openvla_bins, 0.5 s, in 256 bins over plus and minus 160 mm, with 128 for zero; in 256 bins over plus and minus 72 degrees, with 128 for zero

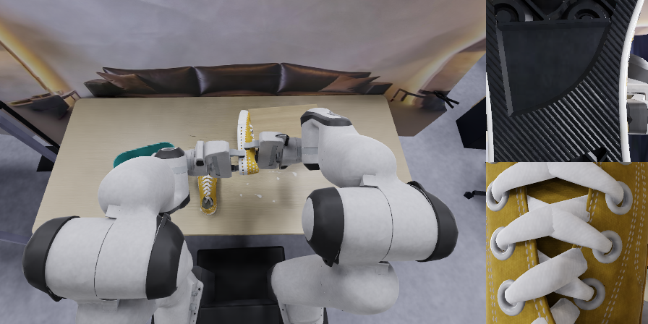R 15 -32 862, -100 4 -1, 1 44 90, 70. L -5 -4 847, 100 -4 1, -1 -45 -89, 76. Camera 1065, -1 -44 -90

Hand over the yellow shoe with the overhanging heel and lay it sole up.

128 128 128 128 129 128 93 135 127 128 128 128 128 254
